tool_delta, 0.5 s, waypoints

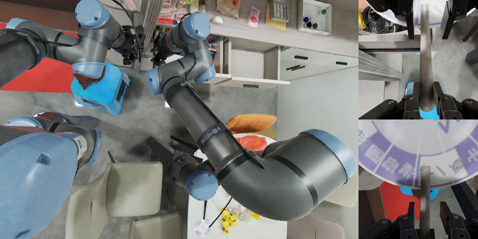R 125 767 256, -26 97 1, -1 0 -100, 34. L 48 788 258, 42 91 -1, -1 0 -100, 20. Camera 848, 30 95 -3, 95 -30 0

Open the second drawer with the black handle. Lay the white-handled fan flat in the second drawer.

R505500522500500500466 L500500500500500499480
